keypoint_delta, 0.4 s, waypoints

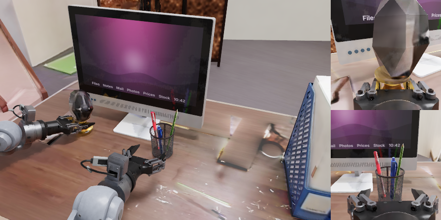R -41 549 606, 36 24 90, 93 0 -37, 89. L -297 602 827, 73 27 63, 66 0 -75, 44. Camera 637, 0 55 83, 100 0 0

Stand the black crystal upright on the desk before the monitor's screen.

R499500501497499502505500497 L519503503477493528536493464
